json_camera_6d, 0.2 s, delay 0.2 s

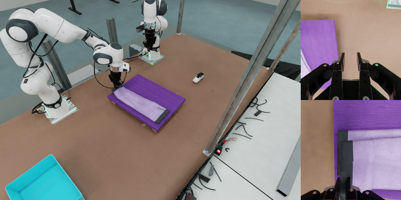R -260 -103 1269, -16 61 78, 77 57 -29, 12. L -3 -405 1345, 0 68 73, 64 -56 53, 30. Camera 1018, 0 -68 -73
{"right": {"position": [-0.260, -0.103, 1.269], "rotation": [0.620, -0.552, 0.557, 0.769, 0.569, -0.292], "gripper": 0.012}, "left": {"position": [-0.003, -0.405, 1.345], "rotation": [-0.769, -0.465, 0.438, 0.639, -0.561, 0.526], "gripper": 0.030}}

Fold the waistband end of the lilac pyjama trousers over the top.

{"right": {"position": [-0.202, -0.130, 1.176], "rotation": [0.616, -0.578, 0.535, 0.757, 0.622, -0.201], "gripper": 0.000}, "left": {"position": [-0.003, -0.405, 1.344], "rotation": [-0.769, -0.465, 0.438, 0.639, -0.561, 0.525], "gripper": 0.030}}
